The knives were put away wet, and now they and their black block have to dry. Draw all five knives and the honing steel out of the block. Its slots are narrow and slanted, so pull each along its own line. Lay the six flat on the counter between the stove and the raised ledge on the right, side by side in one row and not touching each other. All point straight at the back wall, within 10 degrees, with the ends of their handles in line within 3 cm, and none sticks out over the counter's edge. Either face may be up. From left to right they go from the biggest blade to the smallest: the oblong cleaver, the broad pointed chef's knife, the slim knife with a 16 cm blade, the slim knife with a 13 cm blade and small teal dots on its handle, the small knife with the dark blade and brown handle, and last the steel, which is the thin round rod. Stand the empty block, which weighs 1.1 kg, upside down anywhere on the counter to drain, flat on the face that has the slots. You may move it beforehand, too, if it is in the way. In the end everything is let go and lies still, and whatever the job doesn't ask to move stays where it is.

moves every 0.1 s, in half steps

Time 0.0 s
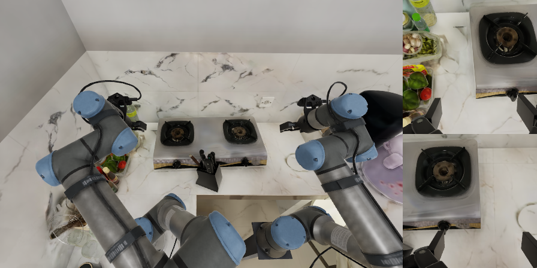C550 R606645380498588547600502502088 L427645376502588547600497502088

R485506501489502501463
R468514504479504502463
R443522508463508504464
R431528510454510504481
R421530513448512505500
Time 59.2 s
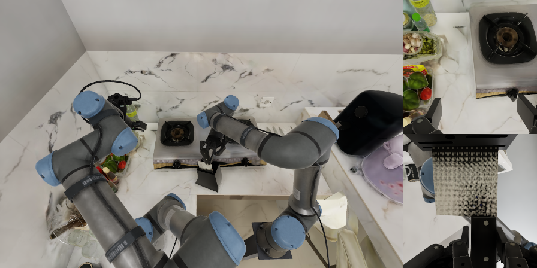C550 R510670355467517407591479464033 L427645376502588547600497502087

R475388509
R477386508
R479396507
R481406508
R488446504
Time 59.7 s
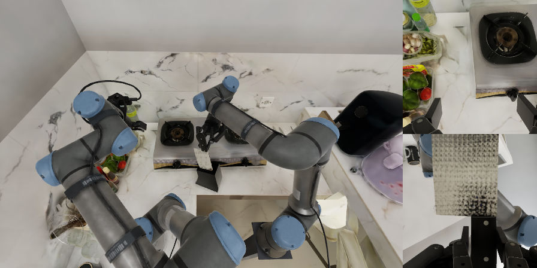C550 R506647357467517407591479464033 L427645376502588547600497502087

R494480501
hold
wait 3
R526498515506498499490
R554494532513494500490
R594492556524492498490
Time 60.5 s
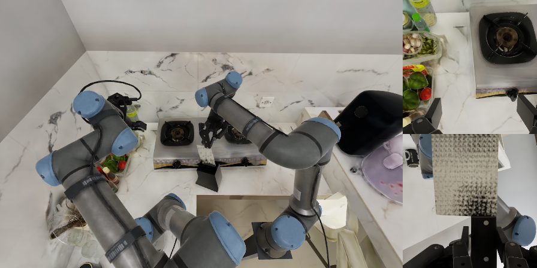C550 R512645360470522407592480465033 L427645376502588547600497502087

R613494566531490499490
R627504572535490497490
R629508571536490499490
R632520568534490500490
R633526565534490500490
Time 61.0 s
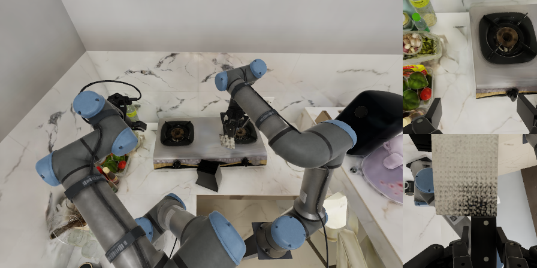C550 R540648376477546414594488469033 L427645376502588547600497502087

R632536563533490498490
R632536563535490497490
R632540563536488499490
R631540561534488500490
R630540560533490498490
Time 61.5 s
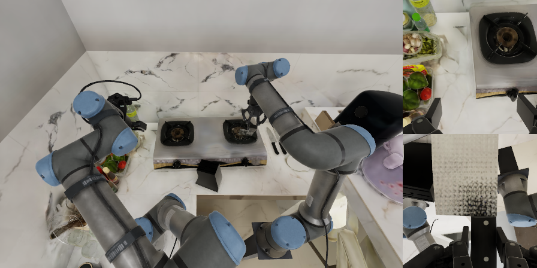C550 R570657391485568428597495475033 L427645376502588547600497502087

R631540561533490498490
R632540560535490497490
R631540561534488500490
R631542561536490499490
R627546563536490499490
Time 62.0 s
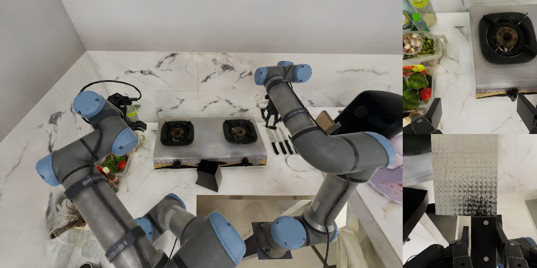C550 R600667405491585449598499482033 L427645376502588547600497502087

R623558563537490496490
R616568563538488498490
R602586563539486497490
R590596563542486498490
R571612560542486498490
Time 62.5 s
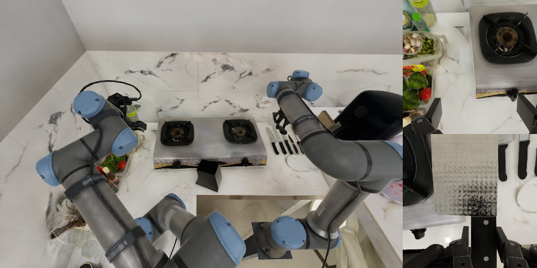C550 R622684419496596474600501491033 L427645376502588547600497502087

R558620557542488498490
R536630551539488497490
R523634547539488497490
R506638540536488499490
R498642538535488497490
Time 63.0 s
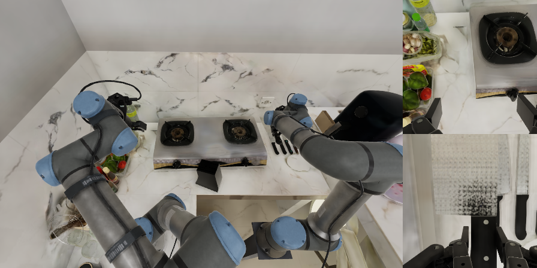C550 R630717432499600508600501502033 L427645376502588547600497502087

R489638526524492498490
R484634517515496499490
R486606508
R489582501
R496550500
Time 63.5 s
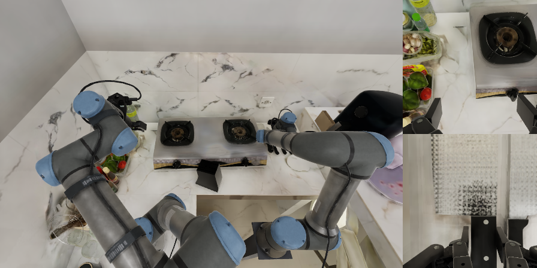C550 R627742435499598518600500505033 L427645376502588547600497502087

R500540500
R501520502500500500514
R500508500500500500509
R500500500500500500509
hold
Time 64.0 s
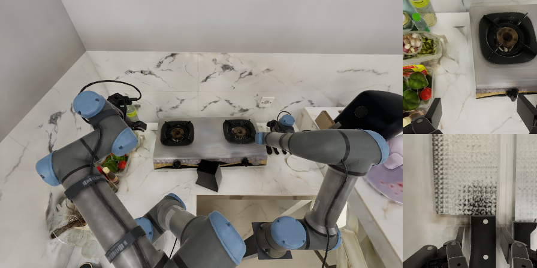C550 R627746435499598518600500505044 L427645376502588547600497502087

hold
hold
hold
R502468499
R502436499
R502390492500504500500
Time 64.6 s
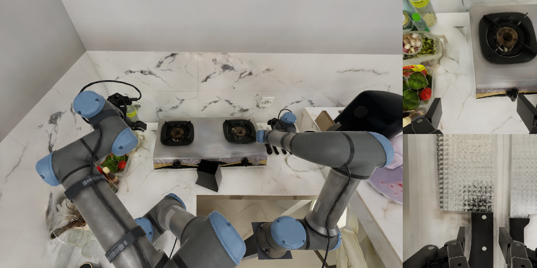C550 R627739434499599517600500505042 L427645376502588547600497502087

R502372483498506501500
R488364457497526506500
R476372438494542510500
R457386421493554513500
R450396416491552512500
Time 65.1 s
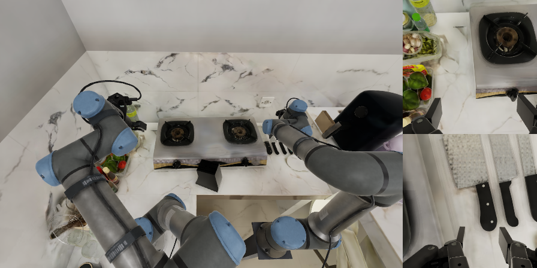C550 R622710422497599513597506478042 L427645376502588547600497502087

R436412410491552514540
R429422406491554514540
R416438402491554514540
R407448400491554512532
R398462398491552512519
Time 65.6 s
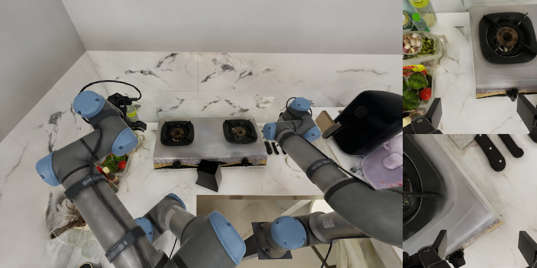C550 R604695400491599508578512439085 L427645376502588547600497502087

R393470399491552512506
R391476399491550514500
R391478399491550514500
R390480400491550512500
R390480400491550512500
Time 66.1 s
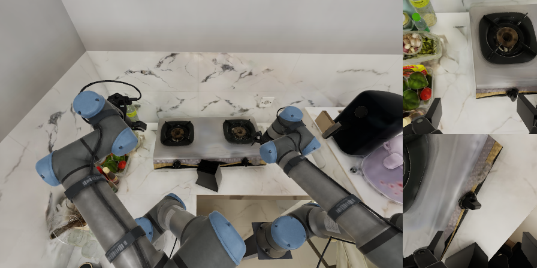C550 R579689376484599506546513412088 L427645376502588547600497502087

R384480406492550511500
R382480411492550511500
R374482427491550512500
R373484437491552512500
R368486457491554514500
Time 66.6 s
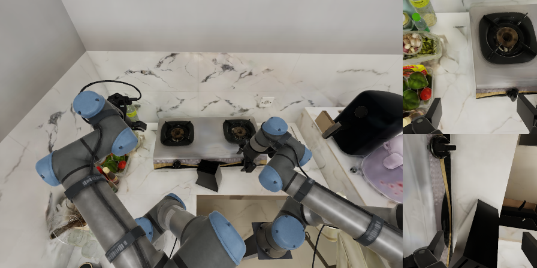C550 R550685359477597507506509401088 L427645376502588547600497502087

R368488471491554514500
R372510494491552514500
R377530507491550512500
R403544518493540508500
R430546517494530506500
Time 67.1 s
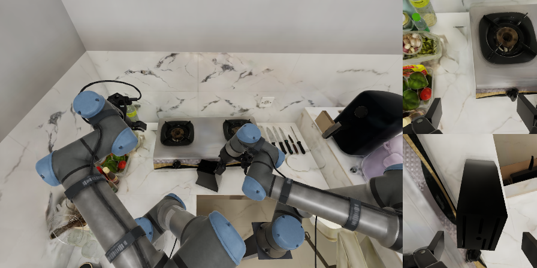C550 R524689358472595511468501405088 L427645376502588547600497502087

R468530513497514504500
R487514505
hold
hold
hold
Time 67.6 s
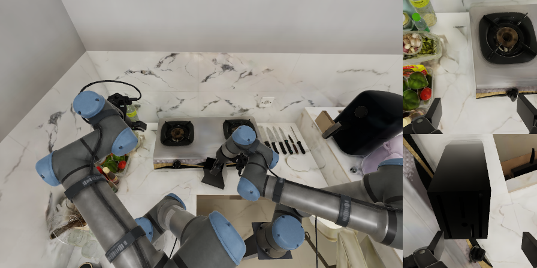C550 R521692359471595511464500407088 L427645376502588547600497502087

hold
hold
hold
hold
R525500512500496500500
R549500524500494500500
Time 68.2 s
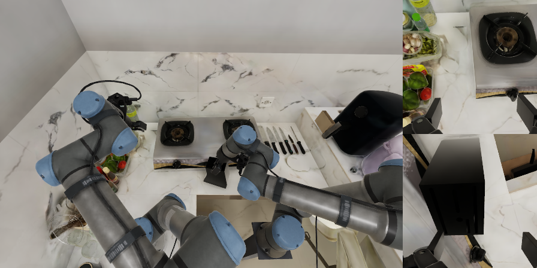C550 R523692360471595511465500406088 L427645376502588547600497502087

R562508530500492500500
R554516528500492500500
R526534518
R504546512
R488554504
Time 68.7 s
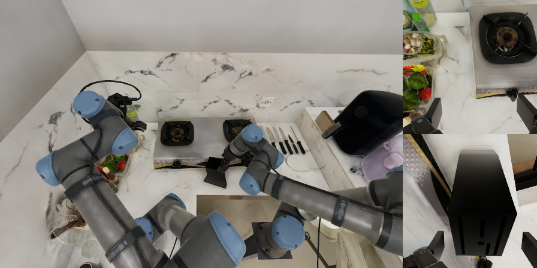C550 R530698365470595510469500405088 L427645376502588547600497502087

R488552504
R488550504
R488546504
R492528502499500498460
R496512502499500498460
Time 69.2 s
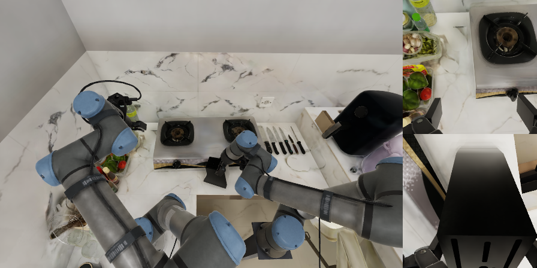C550 R528708366470595509469500405087 L427645376502588547600497502087

R500500500500500500460
R500498500500500500460
R500498500500500500460
R498498501500500500460
hold
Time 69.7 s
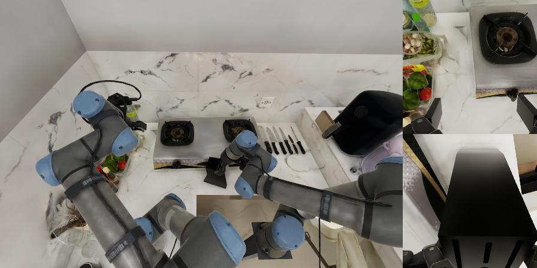C550 R528708366471595509469500405077 L427645376502588547600497502087

hold
hold
hold
R502488499
R503476496
R508464489
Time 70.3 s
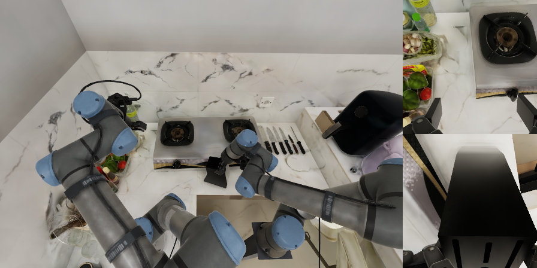C550 R528705365471595509469500405077 L427645376502588547600497502087

R511460483
R509474486
R502488495
hold
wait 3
R524500498500492500490
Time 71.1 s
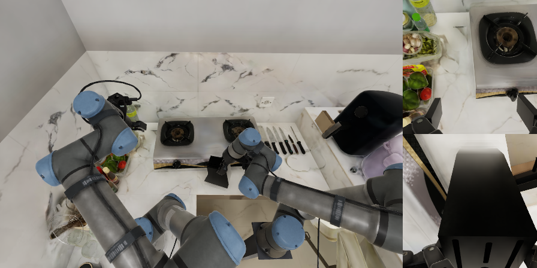C550 R529701363471595509469500405077 L427645376502588547600497502087

R546500496500482500490
R577500491500470500490
R589500488500466500490
R611500488500458500490
R622502486500454500490
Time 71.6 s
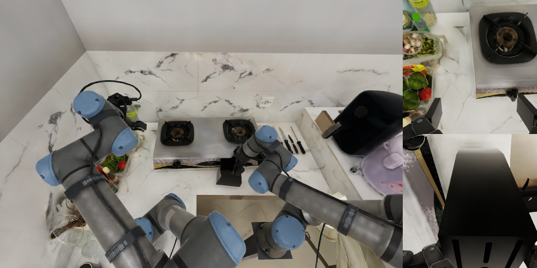C550 R548701362469595502495500400077 L427645376502588547600497502087

R630502489500448500490
R631500491500448500490
R631498495500448500490
R631500495500450500490
R632500500500450500490
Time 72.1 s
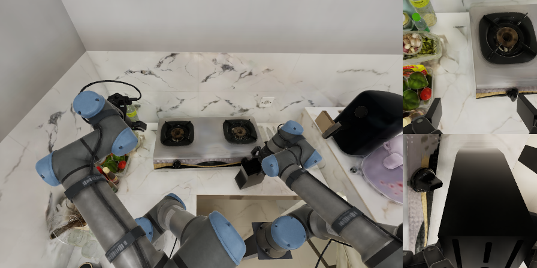C550 R575701360471595490532500405077 L427645376502588547600497502087

R632500500500448500490
R632500504500448500490
R632502504498448501490
R629502508498450501490
R629504508500450500490
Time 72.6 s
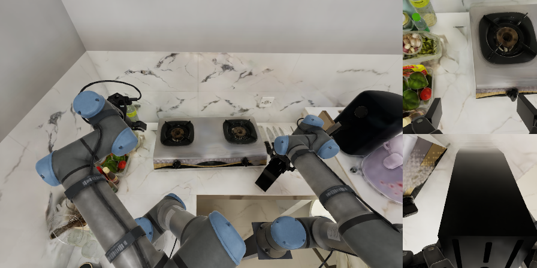C550 R609701362478595478570500429077 L427645376502588547600497502087

R619504511500454500490
R612504510500456500490
R606504511497458499490
R606504511499458498490
R605506514498458501490
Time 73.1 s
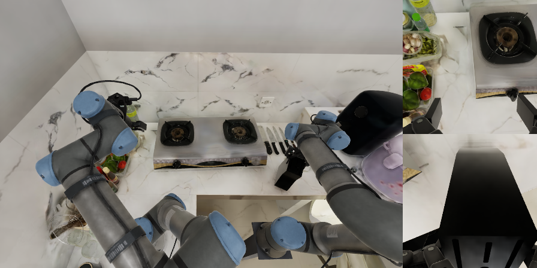C550 R634701365487595472590500457077 L427645376502588547600497502087

R603506515498458501490
R593506516498464501490
R583504515500468500490
R559510509500476500490
R544514506500480500490
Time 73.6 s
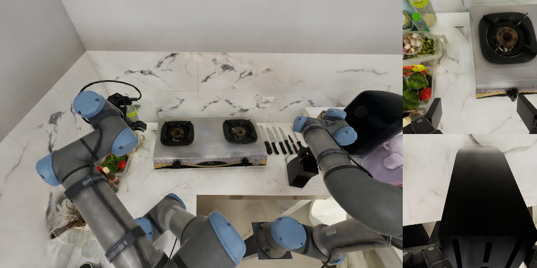C550 R653703369495595470598500482077 L427645376502588547600497502087

R522522502498490501490
R513524500
R504522498
R502520495
R500512496500500500514
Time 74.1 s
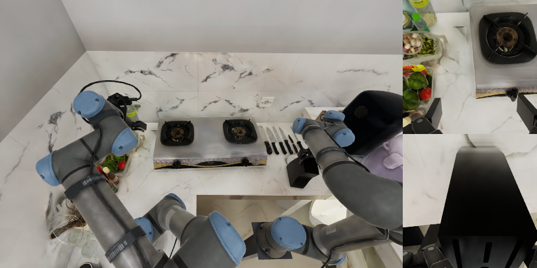C550 R655707369495595470599500485077 L427645376502588547600497502087

R500506496500500500511
R500502496500500500511
R499502494498500501507
R499502494
R500502496
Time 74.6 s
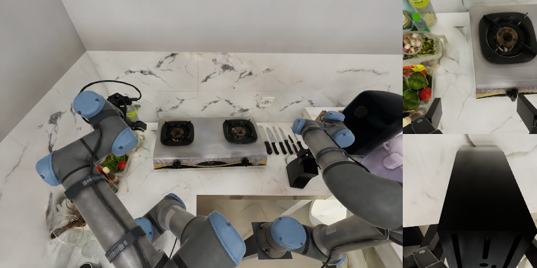C550 R655707369495595470599500486088 L427645376502588547600497502087

hold
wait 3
R502498508489500501500
R502496517479500502500
R505492534463500504500
R505492538457500505500
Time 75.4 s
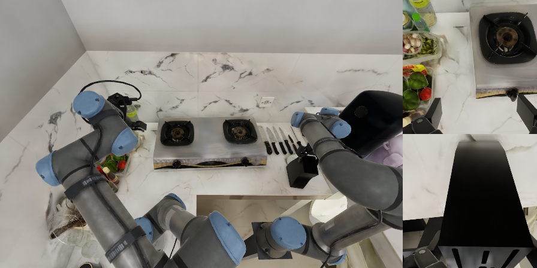C550 R655707371494591458599500485088 L427645376502588547600497502087

R505496543452500508500
R506500540452500508500
R505506538449500507500
R504508537449500507500
R504514532449500507500
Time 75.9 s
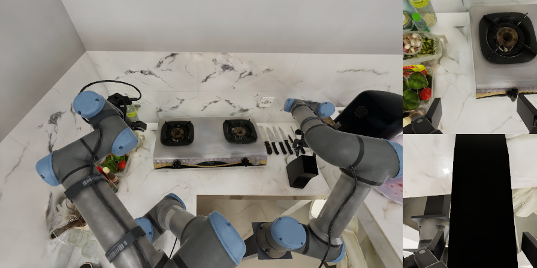C550 R657707380489567426599500485088 L427645376502588547600497502087

R504518532452500508500
R504524528451500506500
R503528526449500507500
R502532521451500506500
R502536521454500507500
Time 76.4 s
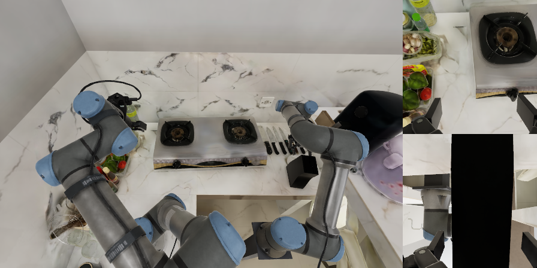C550 R658713386485528405599500485088 L427645376502588547600497502087

R501530515464500506500
R502524512471500504500
R501512506486500503500
R500506504494500501500
hold
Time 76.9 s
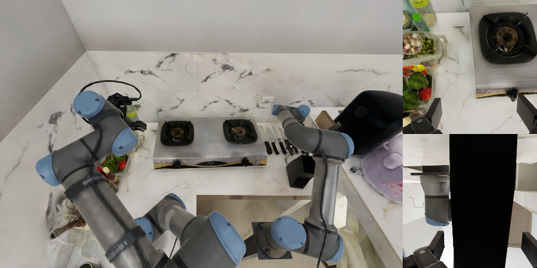C550 R658717388484512402599500484088 L427645376502588547600497502087

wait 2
R495502478
R491504453
R489506433
R491506432
R492506439
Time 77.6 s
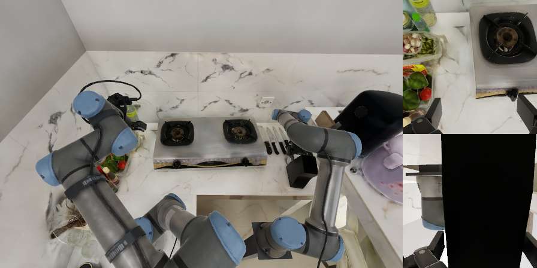C550 R656719376484512402599500484088 L427645376502588547600497502087

R492504447
R496502471502500499460
R500500487502500499460
R502498499500498500460
R502498499500500500460
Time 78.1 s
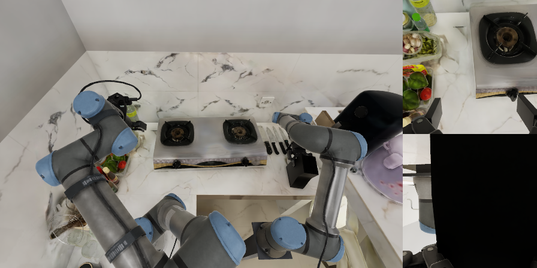C550 R655719371485512402599500485078 L427645376502588547600497502087

R502498499500500500460
R500498500500500500460
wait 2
R500490500
R500484500
R500480500500498509490
R498480501503498519490
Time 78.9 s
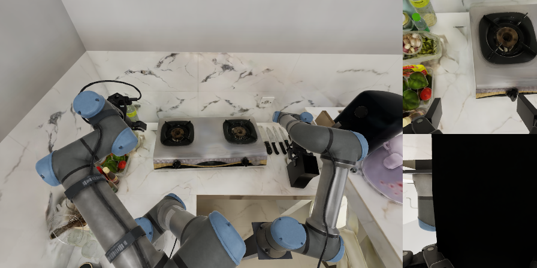C550 R655717371485512402599503485077 L427645376502588547600497502087

R498482501505496534490
R498484501506494540490
R500490500506492549490
R498494501508490553490
R498498501507490560490
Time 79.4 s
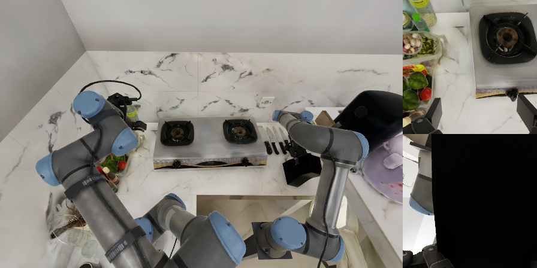C550 R655715371486512402592538492077 L427645376502588547600497502087

R498500501506488562490
R500504500506486570490
R498508501506484574490
R497514499505484577490
R497518499504484580490
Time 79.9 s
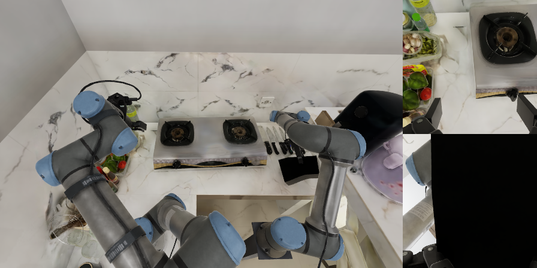C550 R655716371491511401557582504077 L427645376502588547600497502087

R497522499503484582490
R496522500503484585490
R496524500502484583490
R498522501501484581490
R500520500500486580490
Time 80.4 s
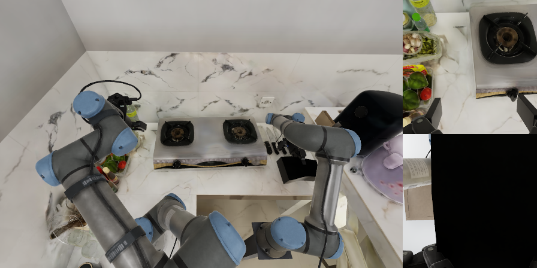C550 R654721372497509400493599509077 L427645376502588547600497502087

R500518500499488578490
R499514498499490578490
R499512498498492576490
R511506499499492573490
R520504499499494571490
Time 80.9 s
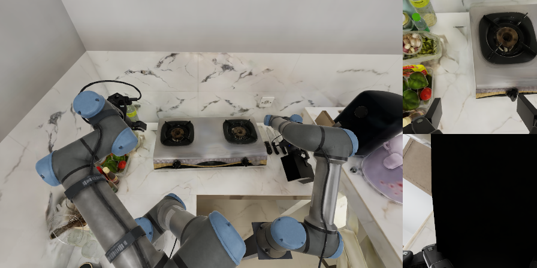C550 R654723372500508400441581507077 L427645376502588547600497502087

R536500499500494568490
R542502498499496566490
R543502500500496559490
R538502500499496553490
R536504499500496550490
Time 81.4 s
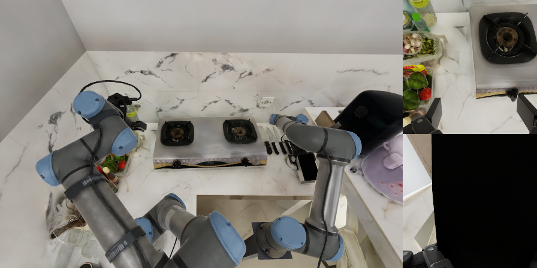C550 R664723371500508400408539503077 L427645376502588547600497502087

R536506499500496550490
R531508499500498543490
R528508501499498537490
R521508500499498528490
R518508499500498525490
